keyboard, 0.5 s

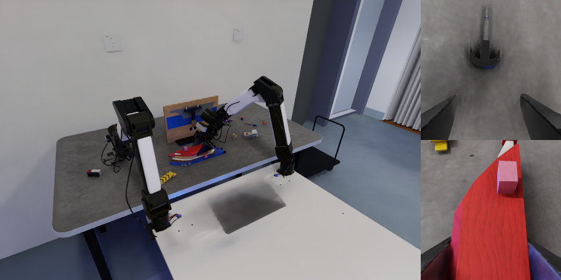R -71 618 975, -61 71 -35, -50 0 86, 54. L -413 630 922, -28 79 54, 82 -9 56, 53. Camera 666, 0 49 87, 100 0 0

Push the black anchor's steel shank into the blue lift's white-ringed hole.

R> w1 x41 L> a12 f3 s5 e3 j7
